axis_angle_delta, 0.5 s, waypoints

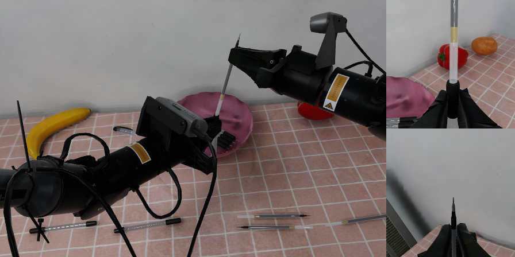R 436 -31 286, 61 79 2, 72 -54 -44, 4. L 400 15 179, 64 -75 -19, -75 -66 7, 9. Camera 22 23 557, 70 4 -71, -1 -100 -7

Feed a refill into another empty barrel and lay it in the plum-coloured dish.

right position: -2.4 2.6 -2.6; rotation: -0.76 -0.65 0.07 16.5; gripper: 0.0
left position: 0.0 0.0 0.2; rotation: -0.88 -0.48 0.05 0.5; gripper: 0.5
